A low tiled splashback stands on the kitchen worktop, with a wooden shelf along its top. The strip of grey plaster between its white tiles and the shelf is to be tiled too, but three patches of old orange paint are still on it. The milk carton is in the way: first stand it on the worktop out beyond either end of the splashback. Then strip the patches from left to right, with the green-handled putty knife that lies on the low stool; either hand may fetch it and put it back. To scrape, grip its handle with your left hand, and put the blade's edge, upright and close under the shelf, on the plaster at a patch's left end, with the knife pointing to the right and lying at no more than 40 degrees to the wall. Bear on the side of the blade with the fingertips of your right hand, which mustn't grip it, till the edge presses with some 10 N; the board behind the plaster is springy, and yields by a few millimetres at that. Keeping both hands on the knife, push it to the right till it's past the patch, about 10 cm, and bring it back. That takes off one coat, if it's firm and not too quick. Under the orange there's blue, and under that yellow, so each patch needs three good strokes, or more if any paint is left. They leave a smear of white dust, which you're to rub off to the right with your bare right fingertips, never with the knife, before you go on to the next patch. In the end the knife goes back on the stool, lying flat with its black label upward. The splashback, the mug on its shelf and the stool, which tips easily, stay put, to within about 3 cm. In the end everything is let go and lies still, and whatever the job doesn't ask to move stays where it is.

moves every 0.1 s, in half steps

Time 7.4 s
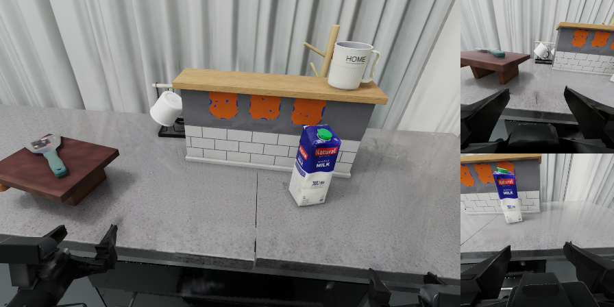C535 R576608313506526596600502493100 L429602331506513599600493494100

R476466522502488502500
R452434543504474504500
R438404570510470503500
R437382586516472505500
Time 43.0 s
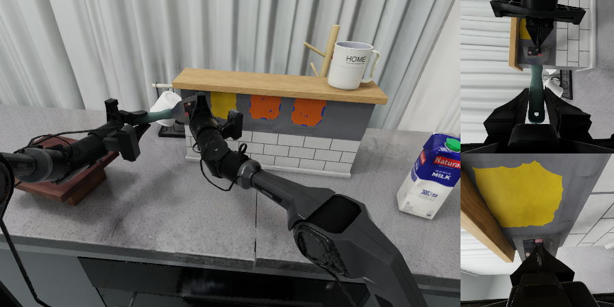C535 R474575410468497595499600503000 L443576398551500586503600498027

R504486520 L512472495507502505490
R529490515500502502500 L538474495505506506490
R547492510500504502500 L556474495504510504490
R563492508500508502500 L570478496506514501490
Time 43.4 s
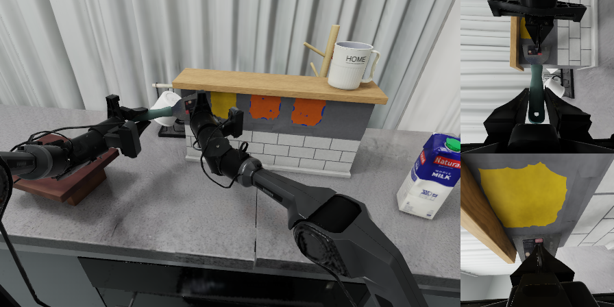C535 R475574411468497595499600502000 L444574399550502586500600498027

R571494508500510502500 L578482495506518499490
R575494507500512502500 L580484493506520499490
R575496507500514502500 L580486493506520499490
R575496507500514502500 L580488493506520499490
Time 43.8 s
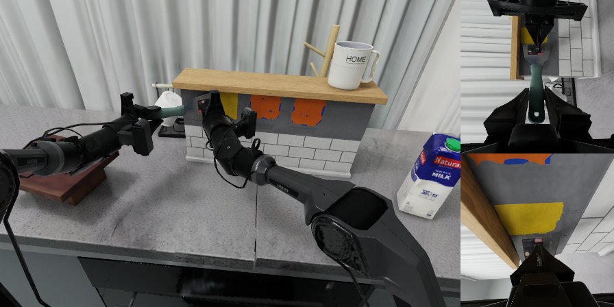C535 R484573410472498596499600501000 L453573400555502584500600498027

R577496507502514502500 L582488493506520499490
R577496505502514504500 L582488493506520499490
R577496505502516504500 L582490493506520499490
R573496506502516502500 L578490493506518499490
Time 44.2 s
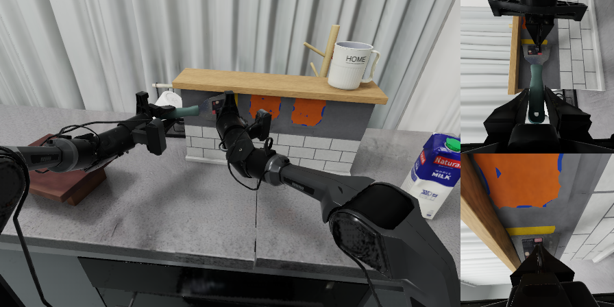C535 R494573409477498597498600501000 L462573401560502580501600498027

R571496506502516502500 L576490493506518501490
R561496507502512502500 L563492490506514501490
R551494505502510502500 L553496489506512501490
R523506484502508502500 L524510480506508501490
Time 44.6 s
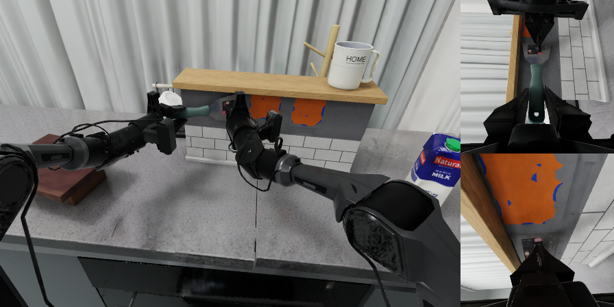C535 R500573407480499598499600501000 L468573401562501578501600498027

R499518464502506502500 L497524472506504501490
R491518467 L490524473506504501490
R480500460 L461516465504496502490
R474480454506502501500 L436506460504490502490
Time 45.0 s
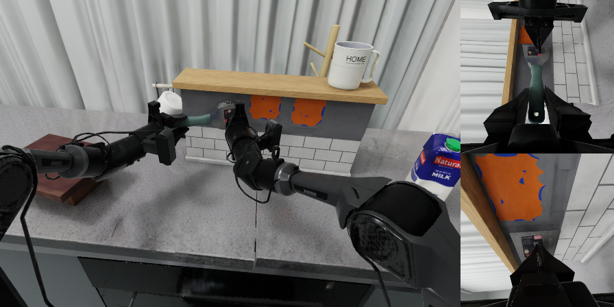C535 R499577402481500598499600500000 L468578396565501576502600498027

R473468450506502503500 L421502453504486502490
R482470461506504501500 L433500466506488503490
R494482478504506502500 L437502474505488506490
R501492490502506500500 L442504479503488506490
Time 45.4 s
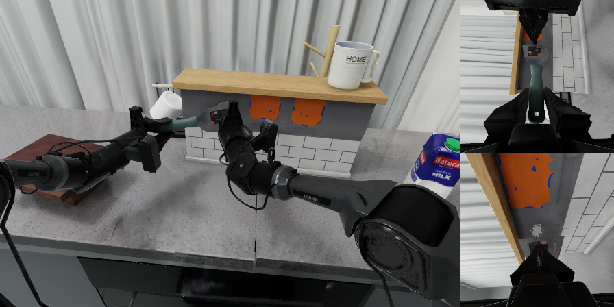C535 R496573397481498598498600502000 L460577390561499579503600499027

R504498496 L444506479503488506490
R502498496 L448508485503488506490
R502496496 L455510488500490504490
R500496496 L459510490500492504490
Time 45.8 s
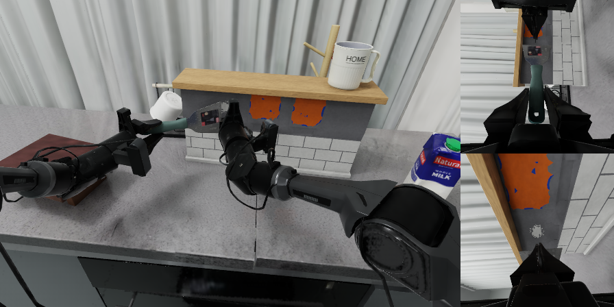C535 R496573397482498598498600502000 L454576387559498581503600501027

R500496496 L461510491500492504490
L463510493498492504490
L465510493498490504490
L465512493498490502490
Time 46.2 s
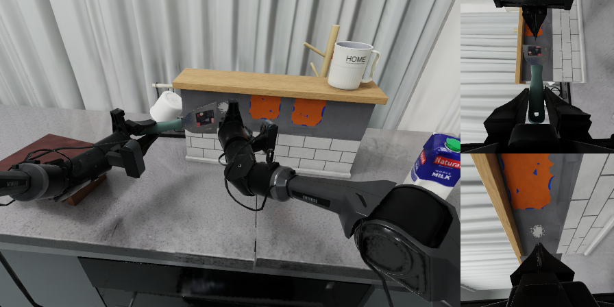C535 R496573396483498598498600502000 L452576385558498582502600501027

L468514497498492502490
L472514501498492502490
L478512502498494502490
L480514502498494502490
